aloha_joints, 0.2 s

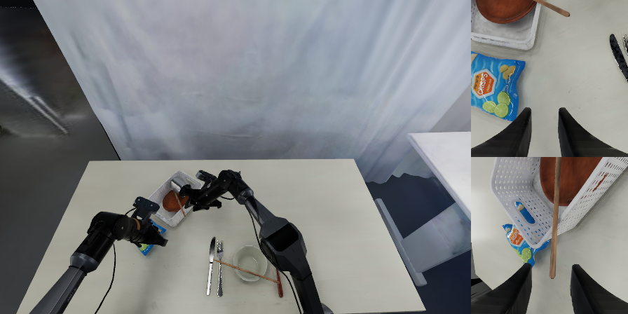R joints 34 130 -115 40 63 17, 385 95 157, -1 65 -76, 3 -76 -65, 30. L joints -14 72 -57 -7 60 13, 261 201 206, 34 -16 -93, -44 -90 0, 19. Camera -68 -34 955, 66 -4 -75, -3 -100 3
[-0.243, 1.262, -1.003, -0.115, 1.055, 0.229, 0.19, 0.588, 2.267, -2.008, 0.699, 1.102, 0.294, 0.30]

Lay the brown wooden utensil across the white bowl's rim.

[-0.243, 1.262, -1.003, -0.115, 1.055, 0.229, 0.20, 0.581, 2.300, -1.991, 0.774, 1.080, 0.267, 0.30]
